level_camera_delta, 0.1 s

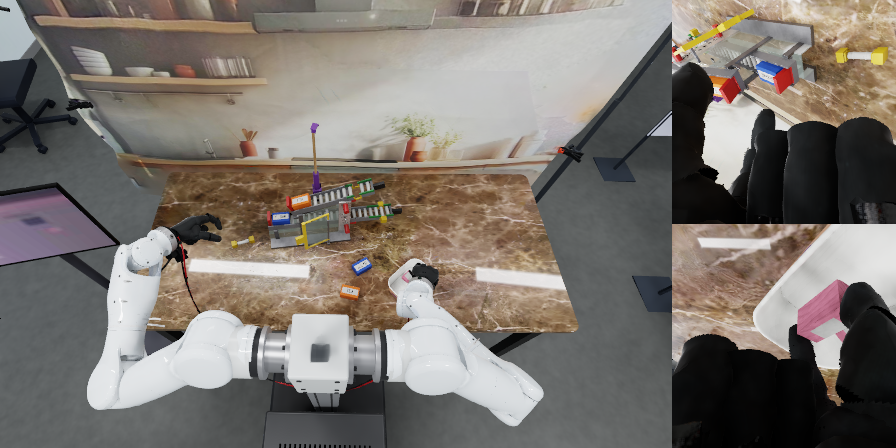R 299 1194 493, -23 94 25, -73 0 -68, 37, tips 3 -117 210, 10 -171 196, -24 -127 100, -12 -128 91, 9 -120 81. L -372 995 573, 89 46 0, -21 41 89, 46, tips -35 115 206, -21 168 200, -28 125 101, -16 123 93, 2 118 87. Camera 1264, 0 85 53, 100 0 0

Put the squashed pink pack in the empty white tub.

R500509500500500500491 L500500500500500500503t501500500i500499500l500500500
